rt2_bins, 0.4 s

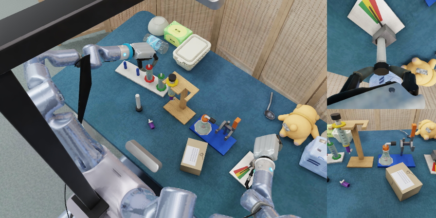R 465 -303 136, 31 -35 -88, 76 65 1, 29, tips 3 73 131, 5 126 138, -7 87 84, -25 86 81, -44 91 80. L 479 320 109, -5 -26 -96, 99 -17 0, 29, tips -1 68 136, 1 121 144, 11 83 87, 29 84 82, 48 90 80. Camera -112 -302 1196, 38 34 -86, 67 -74 0

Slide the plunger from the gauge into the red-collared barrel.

0 106 137 157 162 108 123 255 128 128 128 128 128 128 128 128 128 128 128 128 128 128 128 116 126 157 99 139 136 255 128 128 128 128 128 128 128 128 128 128 128 128 128 128 128
